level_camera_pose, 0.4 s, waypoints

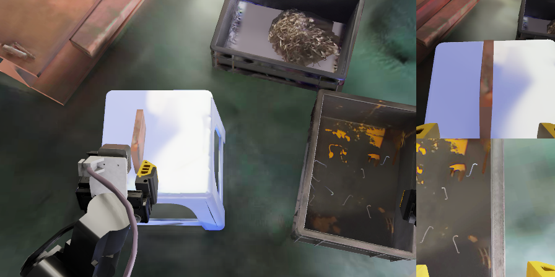R 397 896 191, 4 84 53, 98 6 -17, 56. L -153 729 215, 8 47 88, 100 -3 -7, 56. Camera 1102, -2 94 34, 100 3 0
R599724298504584553598506483056 L462682304508547588600497493056

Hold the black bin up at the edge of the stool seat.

R599726297503586551598507482056
